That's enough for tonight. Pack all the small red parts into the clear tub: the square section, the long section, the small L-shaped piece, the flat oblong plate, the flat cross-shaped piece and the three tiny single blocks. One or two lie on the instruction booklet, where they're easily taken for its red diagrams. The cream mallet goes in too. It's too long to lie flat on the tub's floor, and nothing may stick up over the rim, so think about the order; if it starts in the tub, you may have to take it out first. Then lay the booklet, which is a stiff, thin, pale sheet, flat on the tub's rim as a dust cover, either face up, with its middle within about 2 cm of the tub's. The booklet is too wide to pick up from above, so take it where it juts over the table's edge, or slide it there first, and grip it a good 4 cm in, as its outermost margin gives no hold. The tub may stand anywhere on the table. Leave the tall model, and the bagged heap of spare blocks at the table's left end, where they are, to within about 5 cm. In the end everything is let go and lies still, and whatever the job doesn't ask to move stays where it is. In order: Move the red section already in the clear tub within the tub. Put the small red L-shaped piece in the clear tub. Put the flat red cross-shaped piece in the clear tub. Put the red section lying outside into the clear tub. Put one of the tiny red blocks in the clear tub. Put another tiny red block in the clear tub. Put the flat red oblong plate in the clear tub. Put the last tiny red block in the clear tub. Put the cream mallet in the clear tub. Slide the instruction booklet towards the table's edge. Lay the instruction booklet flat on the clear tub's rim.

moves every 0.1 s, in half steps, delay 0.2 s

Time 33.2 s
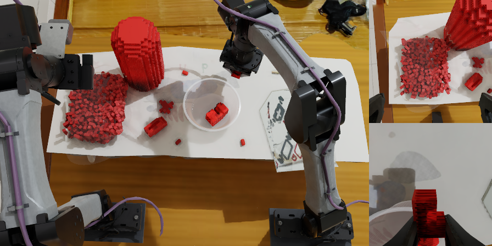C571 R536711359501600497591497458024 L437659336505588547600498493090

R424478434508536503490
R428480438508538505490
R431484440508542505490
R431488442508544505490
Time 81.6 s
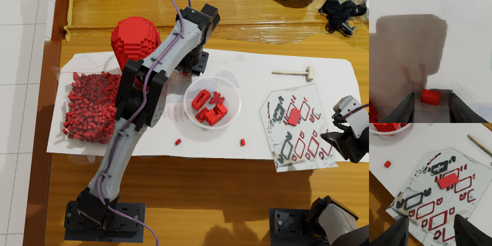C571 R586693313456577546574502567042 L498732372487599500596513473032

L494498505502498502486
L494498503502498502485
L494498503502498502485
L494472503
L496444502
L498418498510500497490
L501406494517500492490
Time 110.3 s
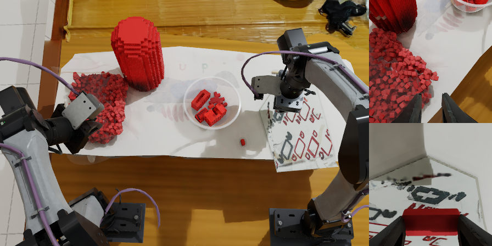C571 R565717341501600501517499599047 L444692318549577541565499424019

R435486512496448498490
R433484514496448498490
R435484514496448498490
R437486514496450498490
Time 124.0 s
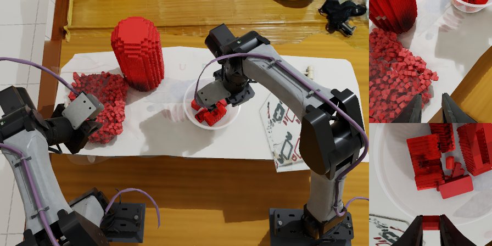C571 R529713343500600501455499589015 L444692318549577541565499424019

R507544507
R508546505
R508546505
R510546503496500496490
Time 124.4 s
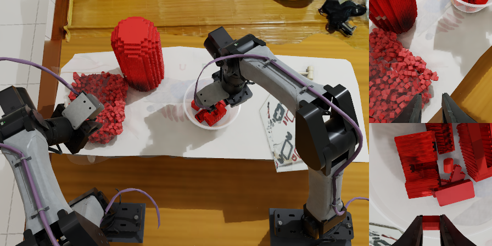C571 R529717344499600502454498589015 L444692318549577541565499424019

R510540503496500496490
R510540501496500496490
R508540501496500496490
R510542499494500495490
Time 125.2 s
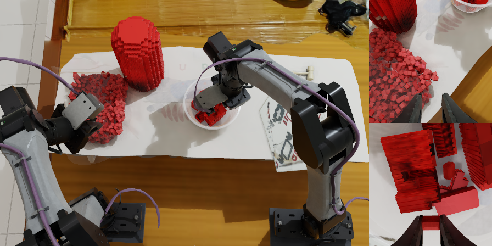C571 R528723345499600502454498589015 L444692318549577541565499424019

R510526497494500497490
R512526497494500495490
R510524497494500495490
R510524497494500495490
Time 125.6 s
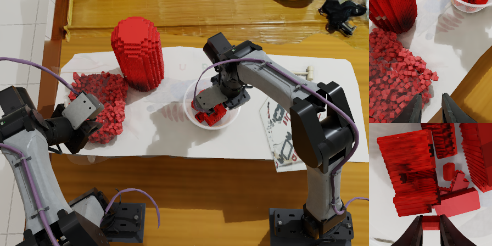C571 R528723345499600502454497589015 L444692318549577541565499424019

R510524497494500495490
R512524497494500495490
R510524497494500495490
R510520497496500496490
R510514499
R508512499
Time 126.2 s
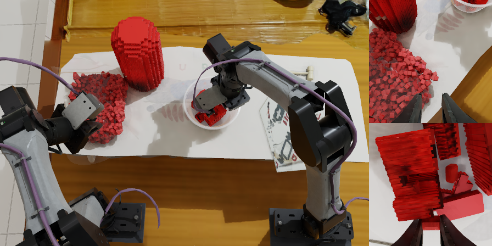C571 R528725345500600501454499589015 L444692318549577541565499424019

R508512499
R508510499
R508510499
R510510499
R508510499
R508510499
R508510499
R508510499
R510510499
R508510499
R508510499
R506510499
R506510499
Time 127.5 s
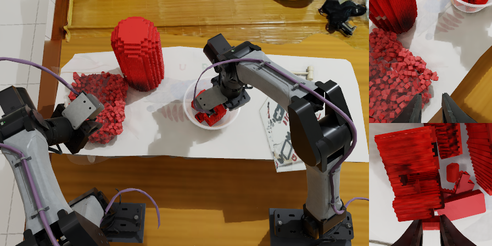C571 R529725345500600501454499589015 L444692318549577541565499424019

R506510499498500498514
R506510499498500498510
R506510499498500498508
R506510499
R506510499
R506510497
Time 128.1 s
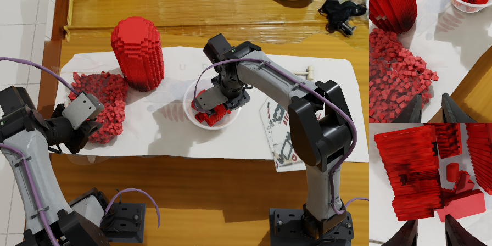C571 R529725345500600501454499589025 L444692318549577541565499424019

R504506498
R502496498
R500488500
R500476500
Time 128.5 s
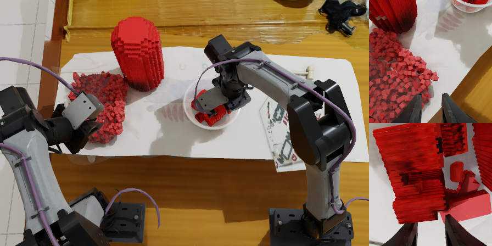C571 R530726344500600500454500589025 L444692318549577541565499424019

R500462502
R504432504
R507402509
R528398518502504500500
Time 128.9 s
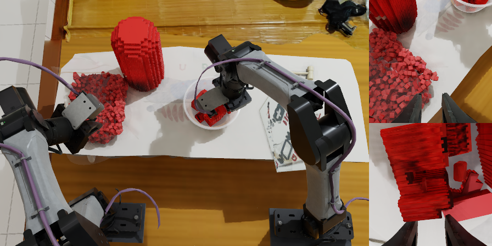C571 R530725344501600499454502589025 L444692318549577541565499424019

R548402520502508500500
R587430531500520500500
R614452538500532500500
R635478551500538500500
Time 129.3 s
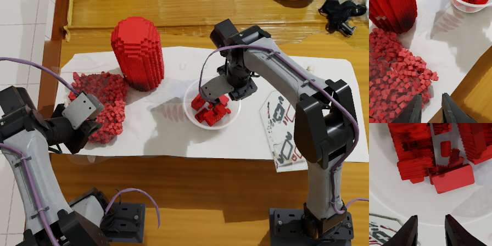C571 R534716348501600498457502590025 L444692318549577541565499424019

R640494560502540500500
R638510566504538500500
R639524570502536500500
R635536571500534500505
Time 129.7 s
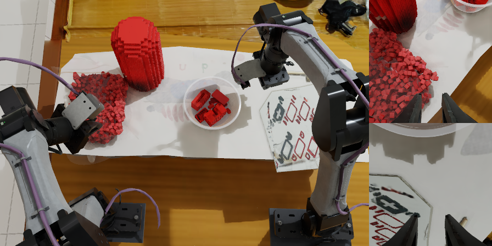C571 R558715356501600496479504598025 L444692318549577541565499424019

R633534573502534500505
R612524565504530500500
R591516552502524500500
R549502530500512498500
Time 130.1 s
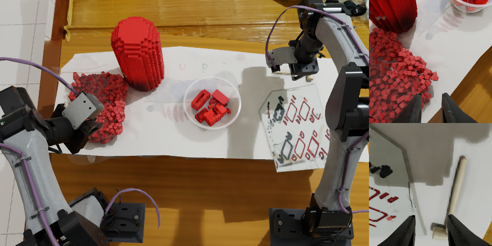C571 R582723367500600495502505600029 L444692318549577541565499424019

R517494511
R494490497
R490488497
R490488501
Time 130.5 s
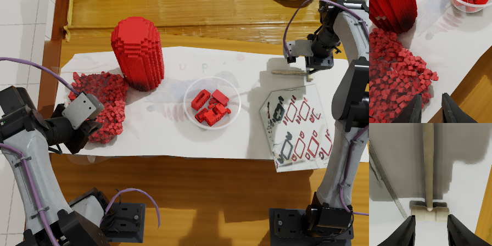C571 R593725372500600496511504599029 L444692318549577541565499424019

R490488501
R490488501
R490488503
R490488503
R490488503
R490488503
R490488503
R492490503
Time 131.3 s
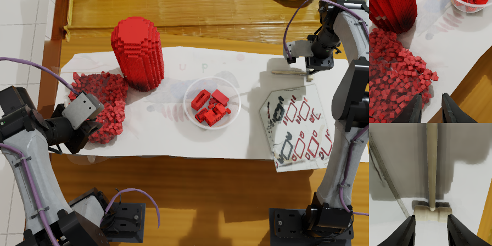C571 R593725372500600495511505599029 L444692318549577541565499424019

R494494501
R498496500
hold
hold
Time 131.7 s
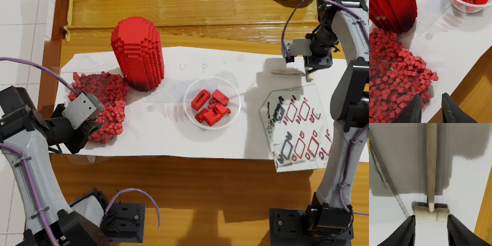C571 R592724372500600495510505599029 L444692318549577541565499424019

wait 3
R496514500
R492526499
R490534499
R492532497
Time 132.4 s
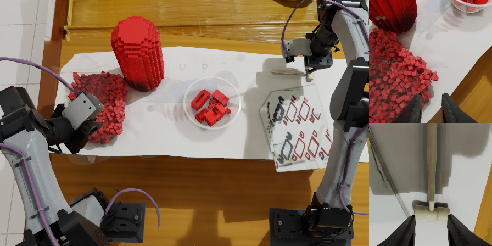C571 R592724372501600495509505599029 L444692318549577541565499424019

R494530499
R494530501
R494532499
R494534499
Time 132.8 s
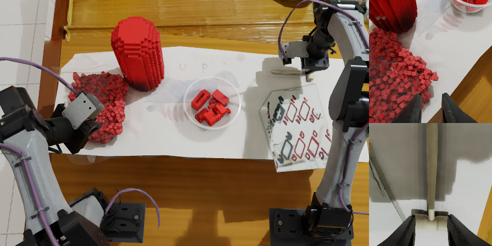C571 R590727372501600496509504599029 L444692318549577541565499424019

R494534497
R494534497
R496528496
R496522498
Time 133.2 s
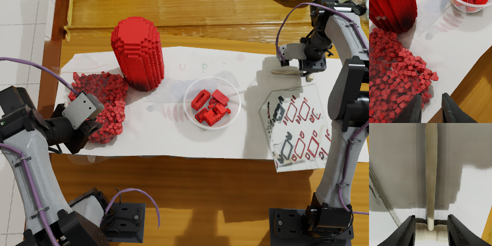C571 R590729372501600496509504599029 L444692318549577541565499424019

R498518496
R498516496
R497516494
R499516494
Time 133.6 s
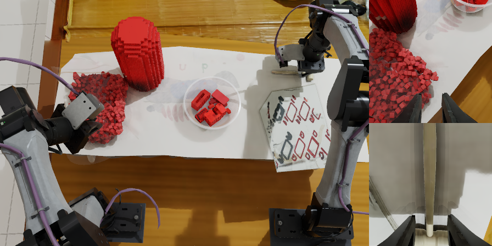C571 R589731373501600496509504599029 L444692318549577541565499424019

R499516494
R499516494
R499516494
R499516494
R499514494
R500508496
hold
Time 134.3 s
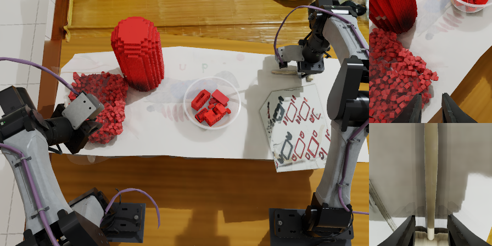C571 R589732372501600496509504599029 L444692318549577541565499424019

hold
hold
R500500500500500502470
R498500500500500502470
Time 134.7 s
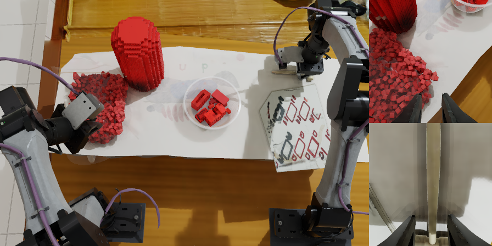C571 R589733372501600495510505599029 L444692318549577541565499424019

R500498500502500502489
R500500500500500502493
R500500500500500502493
R498498500500500502493
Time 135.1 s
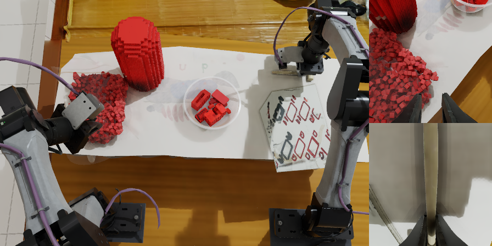C571 R589733372501600495510505599007 L444692318549577541565499424019

R496466498
R494432499
R477404492
R461382491
R440390479502484502493
R427394472504470504493
R419410469506464503493
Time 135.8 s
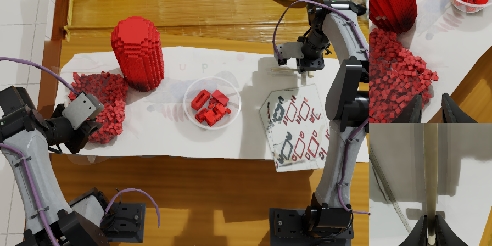C571 R586726371501600493509507599007 L444692318549577541565499424019

R417428469506460505493
R435448470502466504493
R435460470503468506493
R431464470503468506493
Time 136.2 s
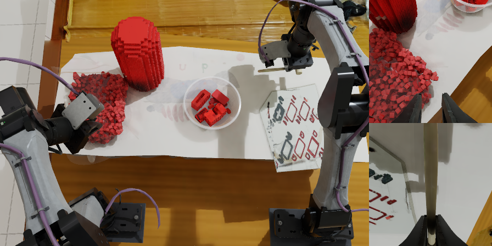C571 R573717368501600494492506599007 L444692318549577541565499424019

R429462470505468506493
R420458475507466507493
R416458475509466509493
R424460479509468509493
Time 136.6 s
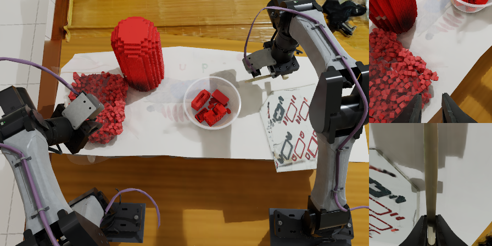C571 R562718363503600491476509597007 L444692318549577541565499424019

R424460477507468509493
R420460477507466509493
R426460478507468509493
R420462477507466509493
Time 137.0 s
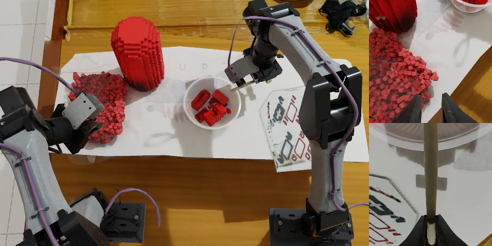C571 R549717358503600491460509591007 L444692318549577541565499424019

R418462477507464509493
R430462482507470509493
R428464484505464510493
R430470482503460510493
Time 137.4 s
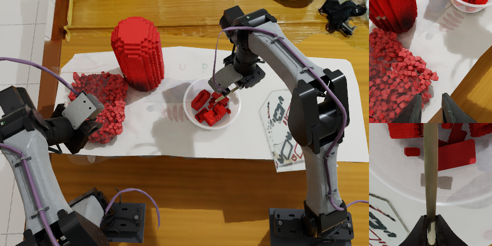C571 R536717354503600492445509583007 L444692318549577541565499424019

R432482480501468508493
R434502476499478506493
R456524480496488504493
R477534492498496504493
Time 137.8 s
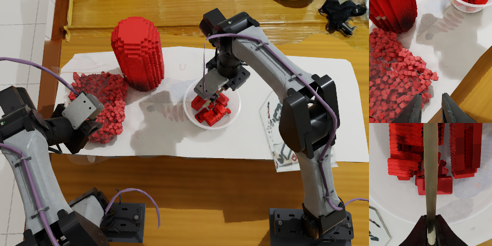C571 R525714351501600495431505573007 L444692318549577541565499424019

R492524501
R494524503
R494522505
R496516504
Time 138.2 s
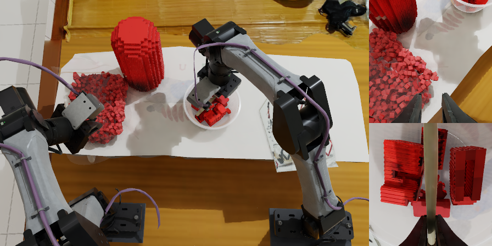C571 R521719349502600493429506570007 L444692318549577541565499424019

R498518504
R496516504
R498518502
R498520502
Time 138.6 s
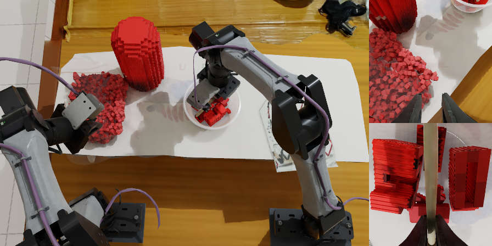C571 R521722349501600494429505570007 L444692318549577541565499424019

R498518504
R498518504
R500514502
R500510502
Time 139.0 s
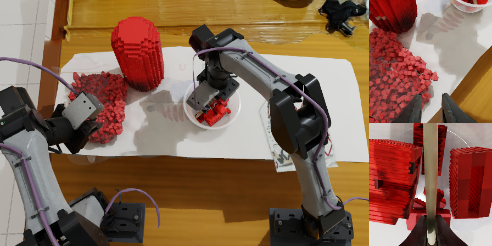C571 R521725349501600494429505570007 L444692318549577541565499424019

R498506504
R498502504
R498500504
R498500504
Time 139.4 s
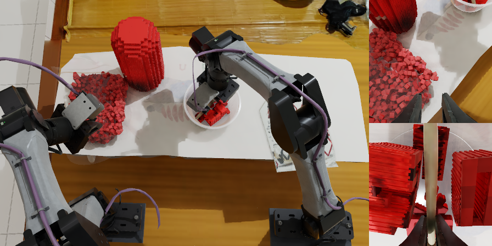C571 R521727349501600494429505570007 L444692318549577541565499424019

hold
hold
R500500504
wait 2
R498500502498500502514
R498500502498500502507
R498500502498500502505
R496496502
R496492502
R496492502
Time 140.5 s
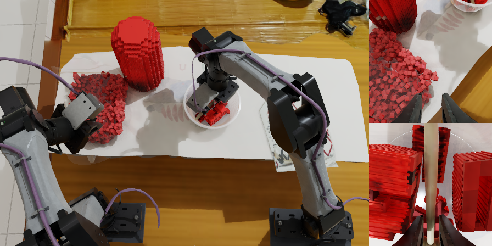C571 R521728349501600493429505570014 L444692318549577541565499424019

R496492502
R496486502
R496480502
R498468504
R498456502
R504430502
R510410501
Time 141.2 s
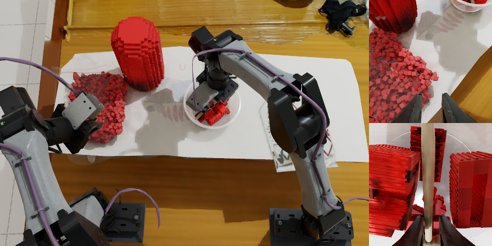C571 R520726349500600494429505570014 L444692318549577541565499424019

R528410502500502500500
R544418502498506500500
R552438499498520498505
R544442502502532500505
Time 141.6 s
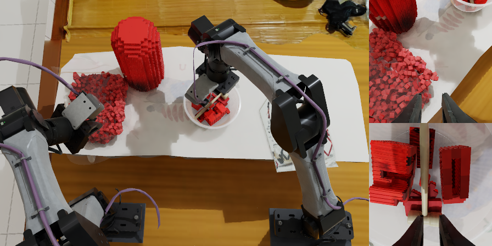C571 R519719351499600495429503570014 L444692318549577541565499424019

R535446505506542501507
R531448505506548501505
R536458503504552502507
R541466505504554500505
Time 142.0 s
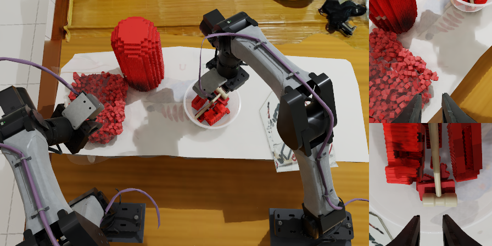C571 R526716352501600492438507578021 L444692318549577541565499424019

R543472504504554500507
R541472508506554501505
R541474512508554501507
R542474516510554501505
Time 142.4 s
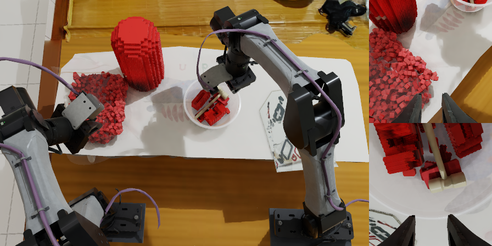C571 R533715353501600491462509592031 L444692318549577541565499424019

R542476518510554501508
R544478518510554501505
R544478520512554501507
R546480520512554501505
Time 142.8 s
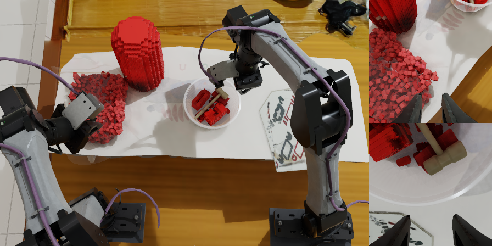C571 R539717354501600491488509599040 L444692318549577541565499424019

R544478522512554501507
R544480522512554501505
R544480522512554499507
R546480522512554499505
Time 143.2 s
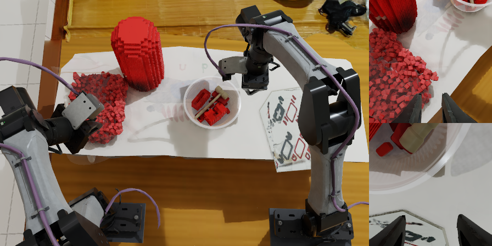C571 R547719355500600491514509599048 L444692318549577541565499424019

R546480522512554499507
R546480522512554499505
R548480522512554499508
R546478524514552497505
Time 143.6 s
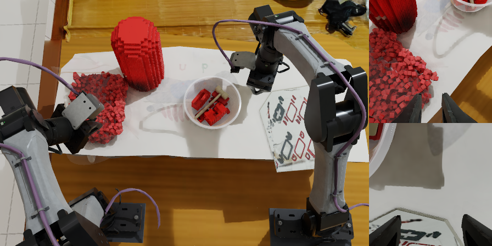C571 R554721357499600491539508592057 L444692318549577541565499424019

R546480524514552497507
R548480524514552497505
R548482524512554497508
R548482524512554497505
